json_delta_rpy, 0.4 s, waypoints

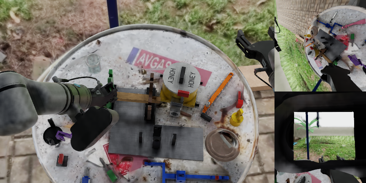R 525 -222 254, 96 16 -25, 17 -99 2, 66. L 407 105 146, 48 -39 -79, -40 70 -59, 0. Camera 12 29 846, 51 2 -86, 4 -100 0

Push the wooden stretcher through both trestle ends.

{"left": {"position": {"x": -30.5, "y": -48.4, "z": -53.0}, "rotation": {"roll": -0.2, "pitch": -11.5, "yaw": -28.3}}}
